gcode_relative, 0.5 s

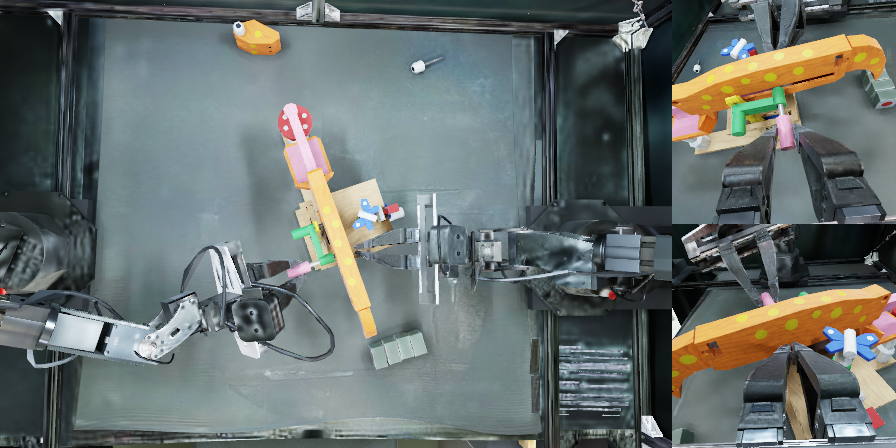R 10 -68 171, -3 97 -24, 100 2 -4, 0. L -21 26 173, 32 -77 -55, -95 -26 -19, 13. Camera 10 10 846, 5 -6 -100, 1 -100 6

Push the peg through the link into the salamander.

T1 G91 G1 X-0.6 Y1.5 Z2.2 A0.0 B-0.1 C-0.2 S0.0
T2 G91 G1 X0.9 Y0.1 Z-0.7 A0.0 B0.1 C0.0 S0.0
